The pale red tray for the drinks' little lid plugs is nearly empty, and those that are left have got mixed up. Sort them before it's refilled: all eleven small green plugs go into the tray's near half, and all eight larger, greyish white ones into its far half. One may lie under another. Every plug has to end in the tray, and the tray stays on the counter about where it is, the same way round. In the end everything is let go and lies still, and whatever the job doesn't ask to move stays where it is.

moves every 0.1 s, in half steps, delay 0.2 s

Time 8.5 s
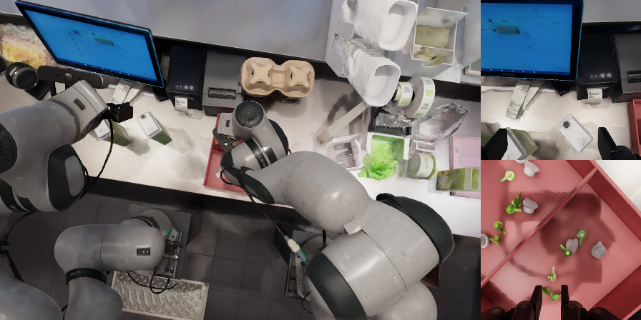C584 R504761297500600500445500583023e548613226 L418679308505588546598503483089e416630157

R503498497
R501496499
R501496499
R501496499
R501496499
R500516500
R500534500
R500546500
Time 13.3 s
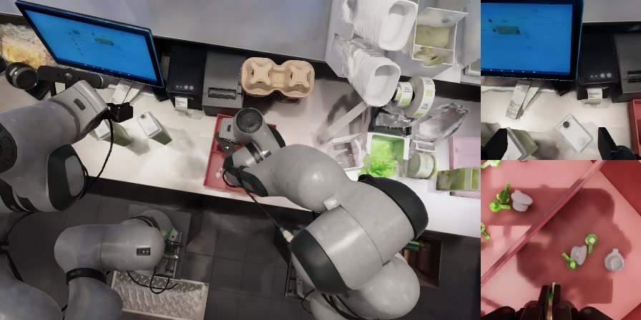C584 R504774297500600500445500583009e543618233 L418679308505588546598503483089e416630157

R499462501500498500492
R499424501500494500492
R495400485499478499492
R495388468499462499492
R491408439497452500492
R491432420497446500492
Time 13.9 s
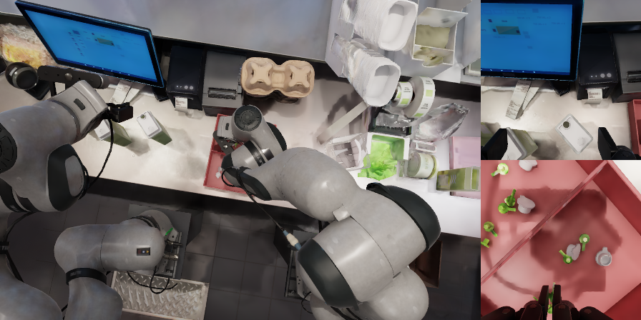C584 R503766297500600501441500581009e546615229 L418679308505588546598503483089e416630157

R495462429497458500492
R494482425497458500492
R491492420499454499492
R491498437499462499492
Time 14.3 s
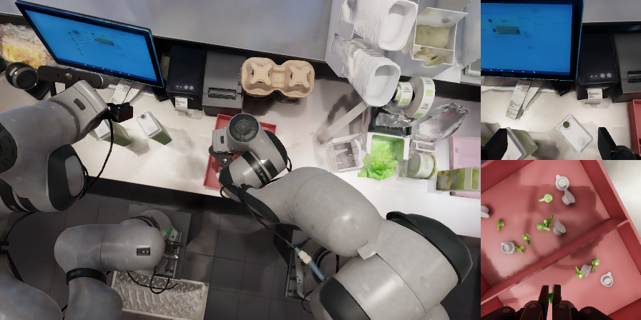C584 R500755287500600501425500566009e551609218 L418679308505588546598503483089e416630157

R485506431500460500492
R480514428500454503492
R481514444500462503492
R480532451502460504492
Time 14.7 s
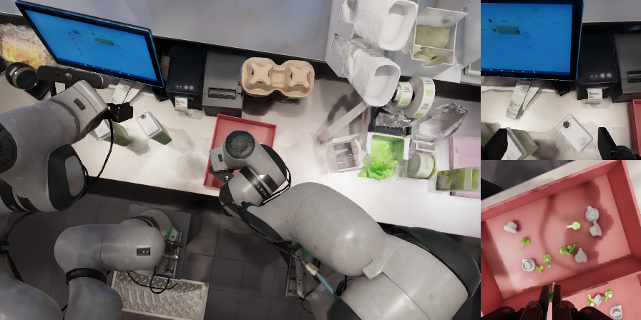C584 R499756277502600499414502551009e553607213 L418679308505588546598503483089e416630157

R482544461502460504492
R482548469502462504492
R484554482500470503492
R484554493500478503492
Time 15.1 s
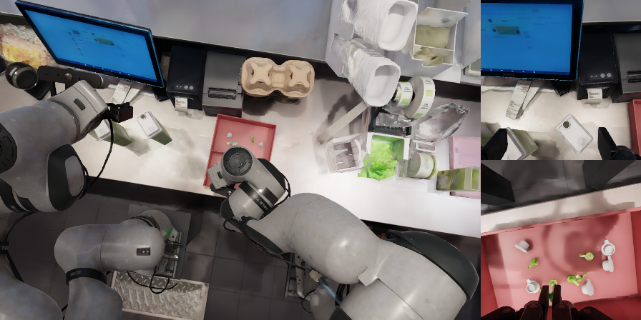C584 R498759268502600500406501534009e552607212 L418679308505588546598503483089e416630157

R486552503500484503492
R486548506500488503492
R486542509499492501492
R488536510499494501492
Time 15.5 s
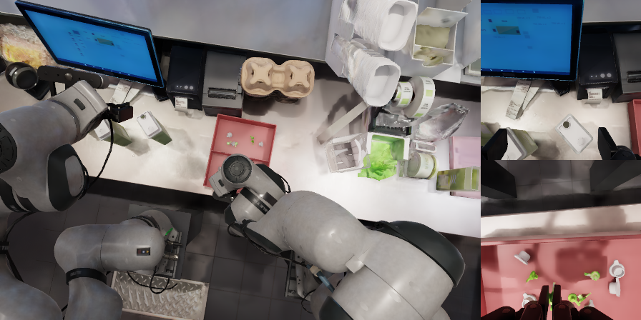C584 R497765265501600500403501525009e549609216 L418679308505588546598503483089e416630157

R485532513500494503492
R483532515500494503492
R483532515500494503492
R483528515
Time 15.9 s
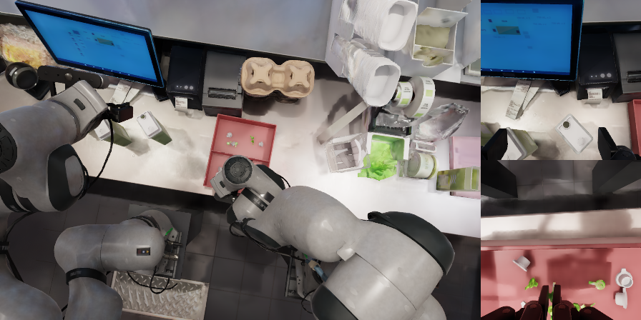C584 R498769265501600500403501523009e547610219 L418679308505588546598503483089e416630157

R482522516
R484516517
R484514517
R484512517
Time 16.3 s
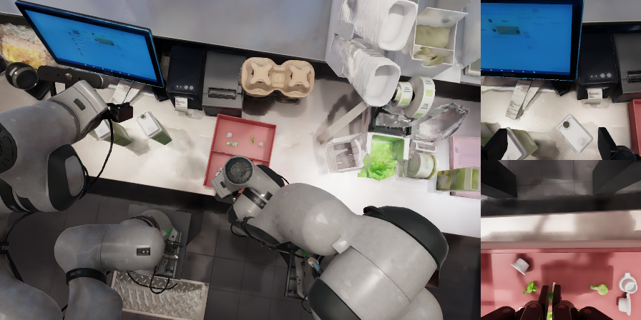C584 R498771264501600500402501522009e546611221 L418679308505588546598503483089e416630157

R485512516
R485512513
R490510507
R496506504
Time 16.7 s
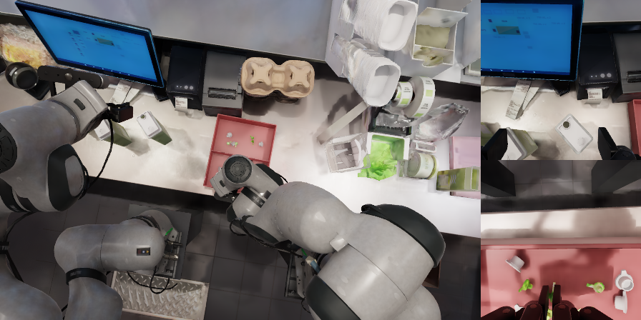C584 R497772266501600500402501522008e545612222 L418679308505588546598503483089e416630157

hold
hold
R501496499
R500496497
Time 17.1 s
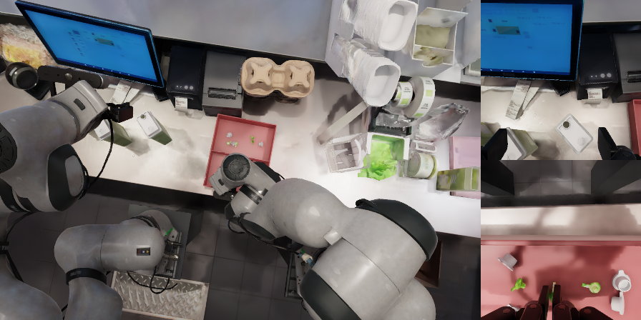C584 R496773267500600500402501520008e544613224 L418679308505588546598503483089e416630157

R500496497
R500496497
R500496497
R501496499
R501496499
R501496499
R501496499500500500519
R501494499500500500519
R501478499500500500518
R501462496500500500509
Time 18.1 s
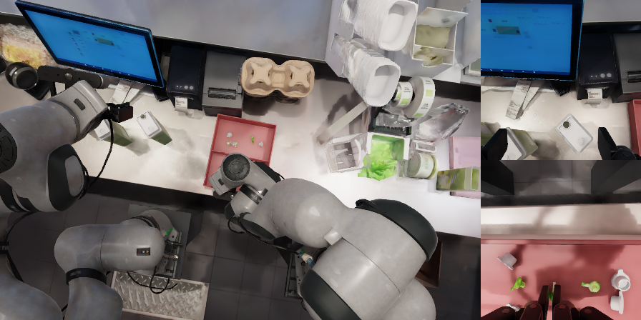C584 R496773267500600500402500520013e544613223 L418679308505588546598503483089e416630157

R519444477
R541432456
R552442450
R555456453
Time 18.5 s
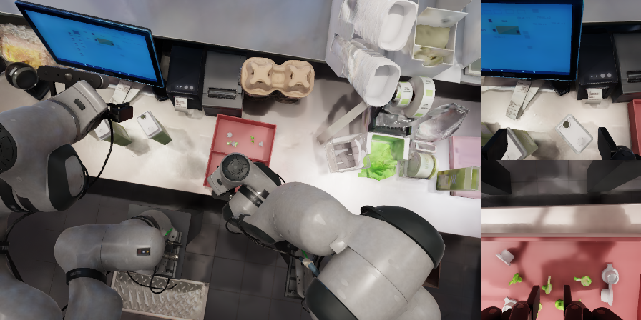C584 R495768266499600501402499521027e547610218 L418679308505588546598503483089e416630157

R550472462
R541482468
R535488475
R531490479
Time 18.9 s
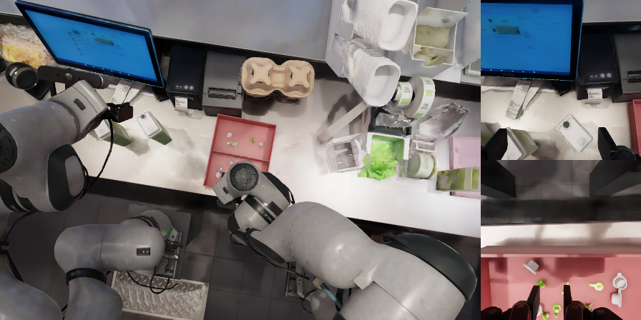C584 R500762260499600501402499520027e552606210 L418679308505588546598503483089e416630157

R528490482
R528490482
R524492484
R519494488
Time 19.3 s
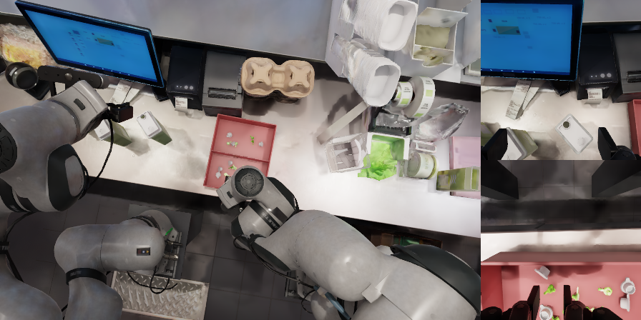C584 R502761258499600501402499520027e554605207 L418679308505588546598503483089e416630157

R517496491
R514496494
R513498495
R510498498
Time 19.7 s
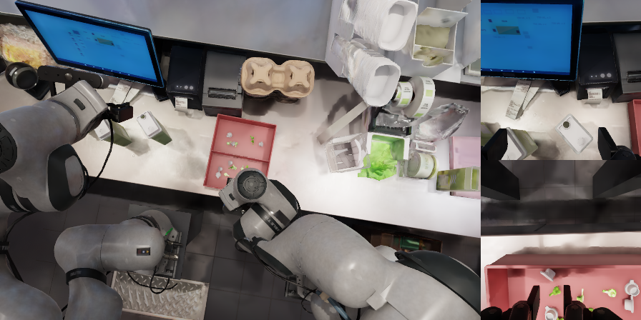C584 R503761257499600501402499520027e555605205 L418679308505588546598503483089e416630157

R506498500
hold
hold
hold
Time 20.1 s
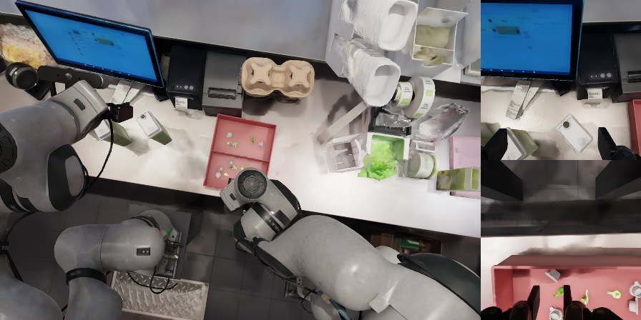C584 R505761256500600500402500520027e556605204 L418679308505588546598503483089e416630157

hold
R500522500
R501538501
R501552501
R499558504
R495554506
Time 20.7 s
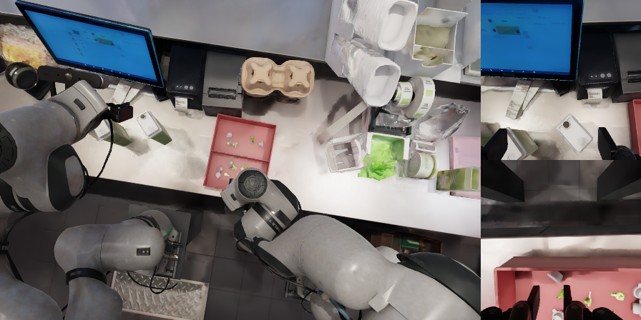C584 R506762256501600500402501520027e555605205 L418679308505588546598503483089e416630157

R492548506
R490540507
R489536509
R489534509
